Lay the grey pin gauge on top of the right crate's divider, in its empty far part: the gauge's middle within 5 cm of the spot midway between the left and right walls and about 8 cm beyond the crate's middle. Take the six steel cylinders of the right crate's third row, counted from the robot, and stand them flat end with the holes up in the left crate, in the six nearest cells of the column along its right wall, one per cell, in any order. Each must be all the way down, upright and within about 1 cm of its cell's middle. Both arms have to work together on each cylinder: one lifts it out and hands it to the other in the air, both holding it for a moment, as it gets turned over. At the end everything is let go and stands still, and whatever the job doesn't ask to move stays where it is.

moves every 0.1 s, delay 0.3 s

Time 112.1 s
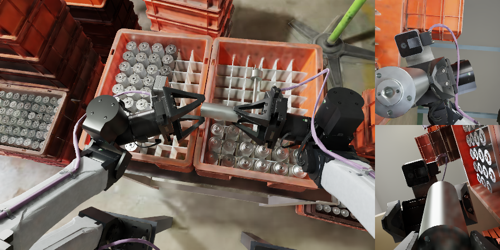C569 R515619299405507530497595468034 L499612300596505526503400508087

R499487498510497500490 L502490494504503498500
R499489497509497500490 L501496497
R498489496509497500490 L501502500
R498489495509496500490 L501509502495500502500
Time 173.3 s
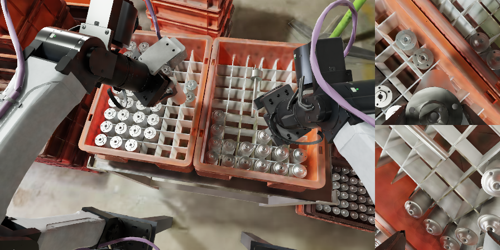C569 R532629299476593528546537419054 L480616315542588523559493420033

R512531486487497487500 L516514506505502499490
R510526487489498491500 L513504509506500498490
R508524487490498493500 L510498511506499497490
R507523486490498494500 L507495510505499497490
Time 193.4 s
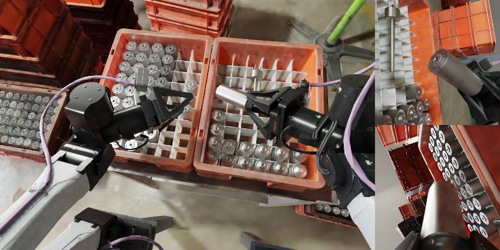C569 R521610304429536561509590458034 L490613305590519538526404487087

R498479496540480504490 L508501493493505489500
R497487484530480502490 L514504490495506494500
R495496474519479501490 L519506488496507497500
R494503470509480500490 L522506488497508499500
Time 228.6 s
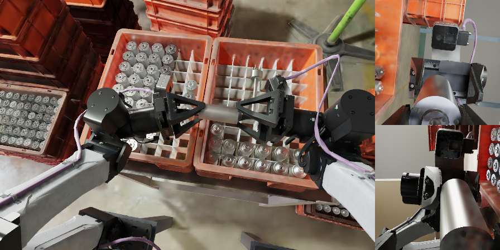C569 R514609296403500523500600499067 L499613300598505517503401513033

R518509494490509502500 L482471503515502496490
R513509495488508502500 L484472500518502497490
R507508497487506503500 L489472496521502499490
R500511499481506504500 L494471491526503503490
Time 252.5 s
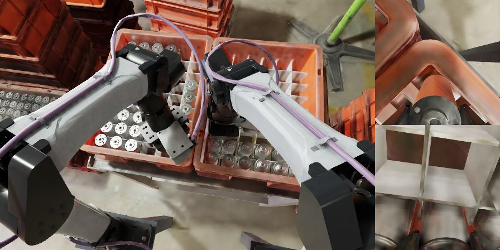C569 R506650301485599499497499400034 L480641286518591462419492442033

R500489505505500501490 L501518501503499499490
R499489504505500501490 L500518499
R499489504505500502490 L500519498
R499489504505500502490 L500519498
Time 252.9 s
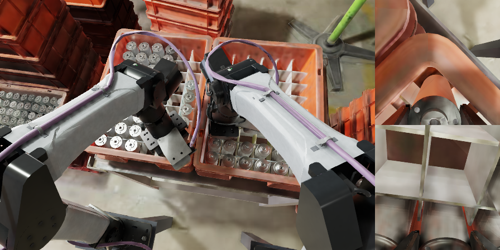C569 R506650301485599499497499400034 L480646286522592468419499442033

R500489504504500502490 L499518499
R500489505504500502490 L499518499501501503490
R500489504504500502490 L499518499501502503490
R500489504504500502490 L499518499501502503490
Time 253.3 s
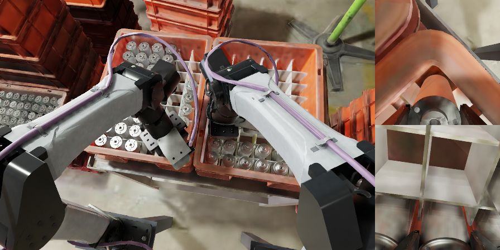C569 R506650301485599500497499400034 L480647286524592468420500440033

R500489505505500502490 L499518499501502503490
R500490505504500502490 L499512499501502503514
R500489505505500502490 L499506499501502503511
R500489505505500502490 L498496499501502503508
R500489505504500502490 L497486495499502503500
R501475502503500501490 L495468495499502503500
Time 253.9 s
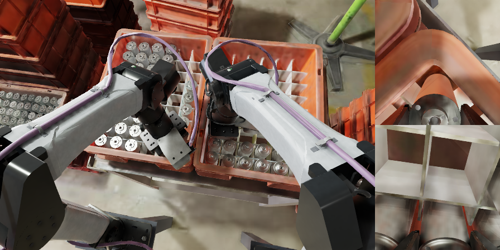C569 R506650301485599500497499400034 L480647287525592469420501440039

R502461499 L494456497500501503500
R502437500503500501490 L494449500501493502500
R502419500503500502490 L494448502501486502500
R507408501503500502490 L496454506500465498500
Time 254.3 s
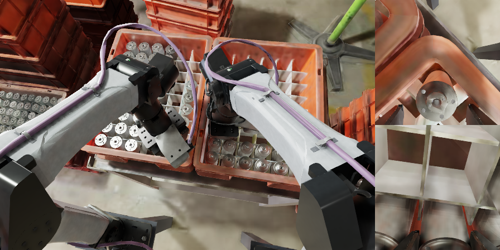C569 R506649301485599499497499400034 L480640286525592469420501440043

R512406500504500503490 L498459511498447495500
R521421500507500507490 L504475517494433489540
R528442496506499511490 L510488523490427483540
R530467495512497518490 L516501531485427476526
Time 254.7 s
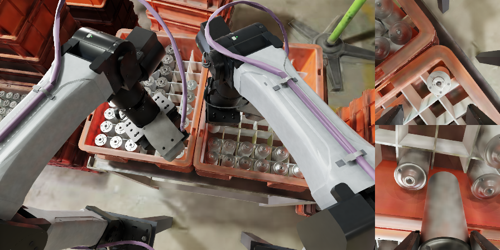C569 R505627304483599503498502400034 L479620286533591476432506427043

R527475498521494525490 L521503542483428471505
R519475504535490532490 L524500549481432465500
R510469516548486537490 L524495552480436461500
R501464527560481537490 L523490553478443457500
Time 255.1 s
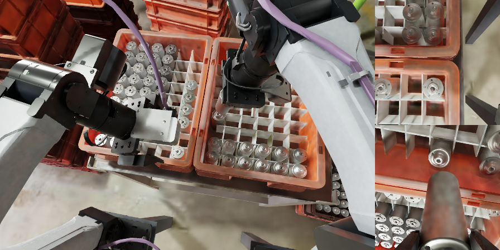C569 R513611305473596512494511401034 L478615284556583495493499400085

R495460534568477534490 L522485554476448454500
R489456534575474527490 L521481553474455452500
R486449530582472522490 L520477551473461450500
R485444524588470515490 L518474548472468449500
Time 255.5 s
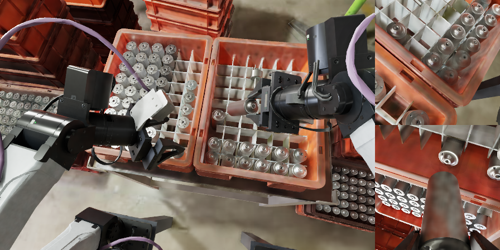C569 R523614301448577537490537408034 L483618290575564515547464419086

R488440517594469510490 L515471544471473447500
R490439510595469504490 L513471539470480448500
R492440504596470499490 L510473534467485448500
R493445499589472496490 L508474527470490453500
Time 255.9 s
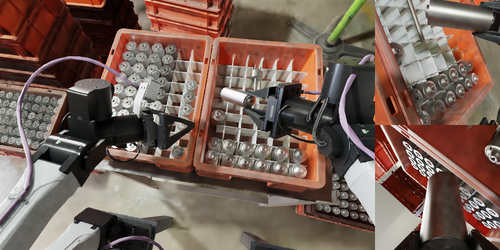C569 R522616307432549555490568427034 L488619297587541527549424457086

R494453493581474494490 L507473520473495457500
R492463480568472495490 L514473511481503466500
R489469469556470496490 L520473503490511475500
R486476457543467497490 L525473497498518482500
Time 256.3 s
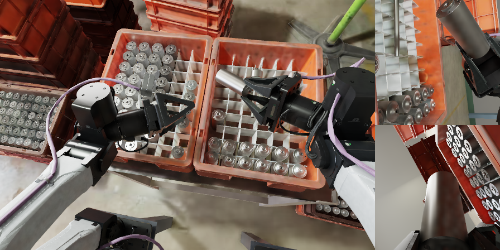C569 R520612312424523560493589456034 L490619303593522530526404490086

R483482450531465498490 L527472493505521488500
R485485455523470498490 L521468496510519492500
R490490463518475499490 L514469498511514494500
R495494475515484499490 L507479501510508495500
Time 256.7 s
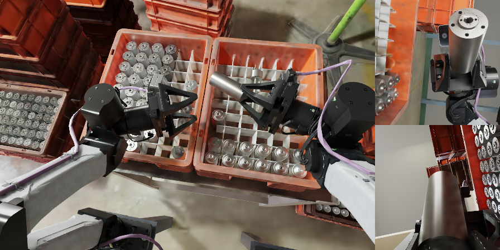C569 R517611305410505543497598482034 L497617303599507513505401512086

R498496485513490499490 L505490503507503497500
R500495491511494498490 L504497505506499498500
R502494495511497498490 L503496508507497498500
R502494497510498498490 L503496509507496498500
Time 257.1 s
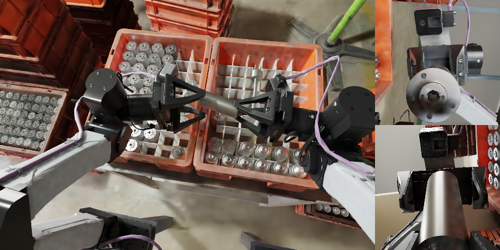C569 R514610298404501527498599488034 L499610301600503499503400508086

R503491498511499499490 L503495509508496498500
R502490498512499499490 L503495510508496497500
R503490498512499499490 L503495510508496497500
R502491498511499499490 L504495510509495497500
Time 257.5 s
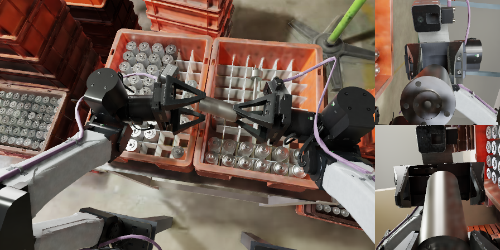C569 R513611296403502525499599487034 L499610300600503497503400509086

R503492498510499499490 L503495510509495498500
R502493497510499499490 L503495510509495498500
R503493498510499499490 L503495511509495498500
R502493497510499499490 L503494511509495497500
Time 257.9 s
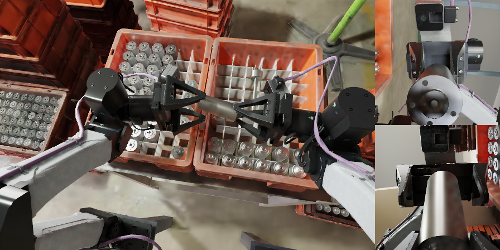C569 R513610297403501525498599489034 L499610300600502497503401510086

R502494497510499499490 L503494511510495497500
R502494497510499499490 L503494511510495497500
R503494498510499499490 L503494510510495497500
R503495498509499498490 L503495510509495498500
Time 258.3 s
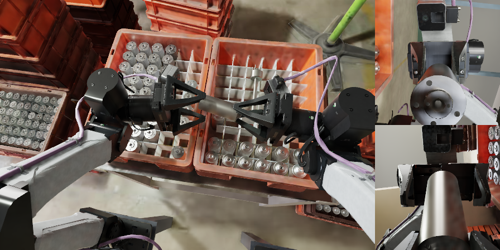C569 R513610297403501525498599489034 L499610300600503497503401510086

R502495497509499498490 L503495510509495498500
R502495498509499499490 L503495510509495498500
R502492498511499499490 L503494511510495497500
R503490498512499499490 L503494511510495497500
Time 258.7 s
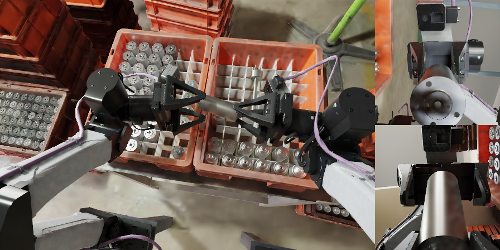C569 R513610296403501524498599489034 L499610300600503497503401510086

R503492498511499499490 L503494510510495497500
R503493498510499499490 L503494510509495498500
R502494498510499499490 L503494510508495498500
R502494498509499499490 L503495510508495498500
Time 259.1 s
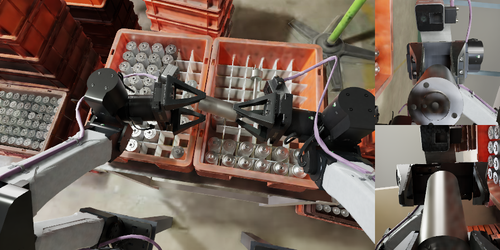C569 R513610296403501524498599489034 L499610300600502497503400509086

R503495498509499499490 L503495510508495498500
R503495498509499499490 L503495510508495498500
R503495498509499499490 L503495510508495498500
R502495498509499499490 L503495510508495498500
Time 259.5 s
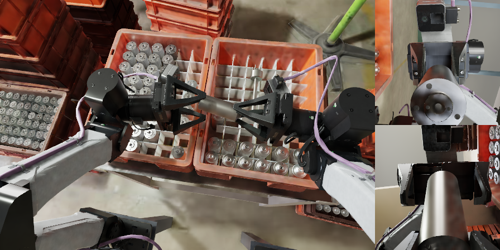C569 R513609296403501524498599490034 L499610300600502497503400509086

R502495498509499499490 L502494509508496498500
R502495498509499498490 L501493507508497498500
R503495499509499498490 L500492504507498498500
R503495499510499499490 L500493502507499498500
R503491499511499499490 L500494501506499498500
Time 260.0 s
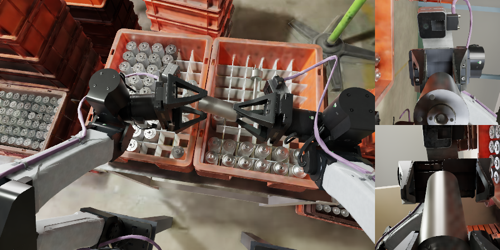C569 R513609296403501524498599489034 L500611302600502500502400508086

R502490499512499499490 L500494501506500498500
R502492499511499499490 L500495501505500498500
R503493498510499499490 L500495501505500498500
R503494499510500499490 L500495500504500499500
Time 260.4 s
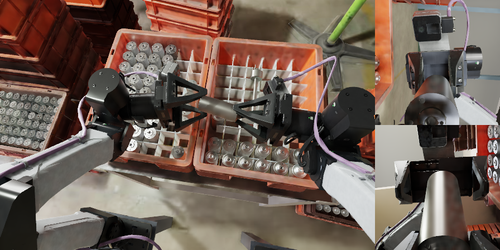C569 R513610296403501524498599489034 L500610302600502500502400506086

R503494499509499499490 L500495500504500499500
R502495498509499499490 L500495500504500499500
R503495498509499499490 L500495500504500499500
R503495499509499499490 L500495500504500499500
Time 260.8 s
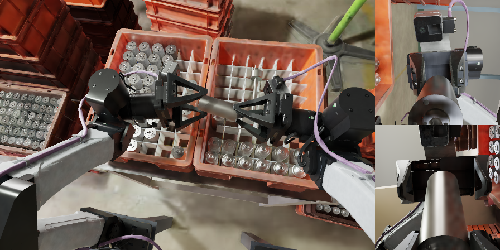C569 R513609296403501524498599490034 L500610302600502501502400506086

R503495499509499498490 L500495500504500499460
R502495499509499498490 L500495500504500499460
R502494499509500499490 L500495500504500499460
R503491499511500499490 L500495500504500499471
R503490500511500499490 L500494500505500498479
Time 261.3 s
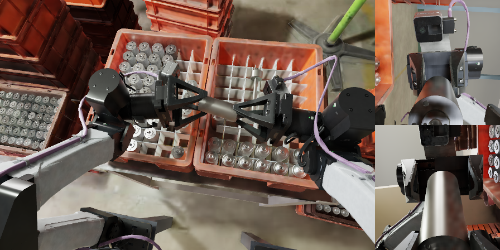C569 R513610296403501524498599489034 L500610302600502501502400506058

R503493499509500499490 L500494499505500498485
R503494499508500499490 L500495499504500499485
R503495499507500499490 L500496499503500499485
R502502498502500500490 L500490499503500498490
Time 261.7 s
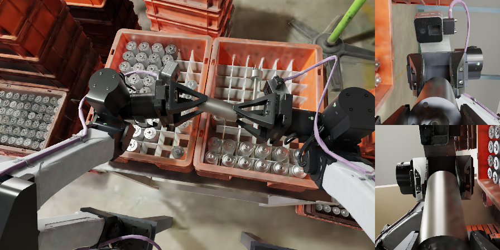C569 R513610296403501524499600491034 L500610303600502501502400505034

R502510498497500500490 L500484500503500497490
R503510498497500500490 L500484500503500497490
R503509498 L500484499503500498490
R503509498 L500484500504500498490
R502509498 L500484500504500497490
R503508498499500500535 L500483500505500497490
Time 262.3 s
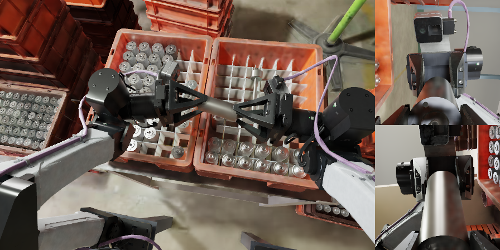C569 R513610296403501524499600491034 L500610303600502501501400505034

R503508498499500500535 L500483500506500497490
R503508498499500500525 L500483499506500497490
R502508498 L500483499506500497490
R502508498 L500482499506500497490
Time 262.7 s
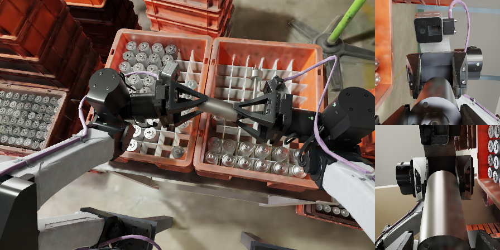C569 R513610296403501524499599490055 L500610303600502501502400507034

R502508498 L500482499507500497490
R506508498499502500500 L496483500507500497490
R511508497499504500500 L491483502507501497490
R518508496499508500500 L485482504507501497490
R523506495500511500500 L481482505507501497490
R526504498501512500500 L482483502509500498490
R527503502501512500500 L486483498511499499490
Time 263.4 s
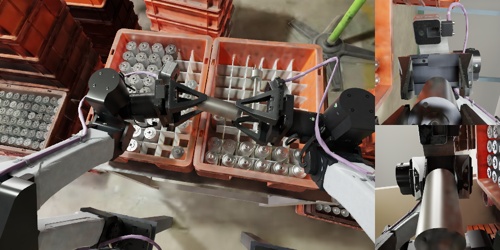C569 R515611296403501525498599489068 L499610303600502502502400508034

R531504507500514500500 L488483493514497501490
R535504509499515500500 L487483489517494503490
R539504511500517500500 L484484487521490508490
R541505512499518500500 L482489488522487513490
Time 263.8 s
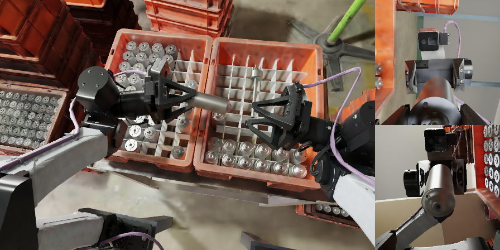C569 R522611295406501535497599490068 L494610306600502505502400507034

R541506512499519500500 L481495490523487519490
R541506512499519500500 L480500492523488525490
R535506510499517501500 L480500493524491530490
R530506509499515501500 L480496493525494534490
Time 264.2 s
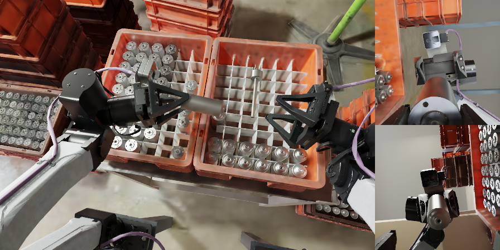C569 R534610299413501550496600491068 L490607302598508516510401491034

R520506506499510501500 L479494490526500538490
R513507505498507501500 L480493487526505541490
R508508503498505501500 L482492486525512544490
R507509502498504501500 L484491485524517545490
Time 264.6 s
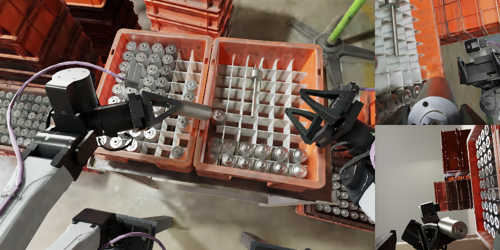C569 R544610301422501562495600493068 L484609301589534531542412477034

R506509502498504501500 L486491488522522545490
R506509502498504501500 L487494493520524545490
R506509502498504501500 L490504497517524541490
R506509501498503501500 L491510499515523536490
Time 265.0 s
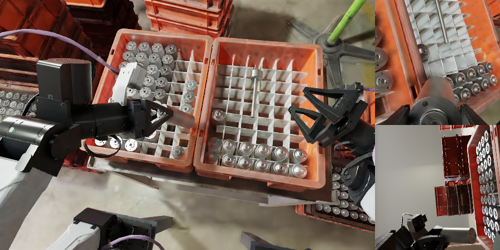C569 R545609302423501564495600493068 L479610298569564533572446456034

R505509501498503501500 L495519501512519528490
R505509501498503501500 L499523504511515521490
R505509501498503501500 L507523507510509511490
R505509501498503501500 L513525507508505505490
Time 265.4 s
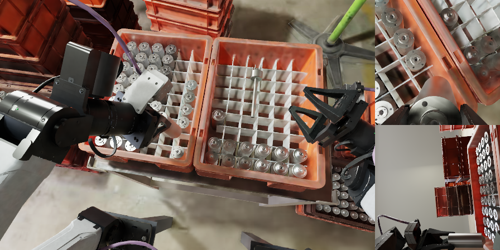C569 R546610302424501565495600493068 L476615295544586527572484432034

R505509501498503501500 L517518509507502500490
R505508501498503501500 L520509512508500497490
R503505501 L517502513507498495490
R502502501 L511503509504497496490
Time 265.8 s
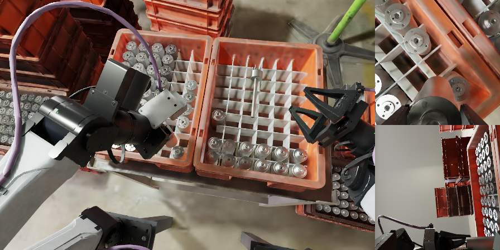C569 R546610302424501565495600492068 L476625292532592524564498423034

L506503507502496496490
L505503505501497497490
L504503504500497497490
L504503503500497498490
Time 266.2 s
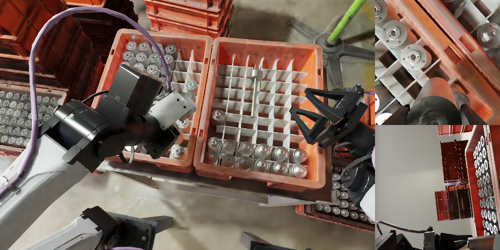C569 R547611302425501566494599491068 L480626294533590529562502422034

L504503503500497498490
L503503503500498498490
L504498504502498496490
L505495504502498495490
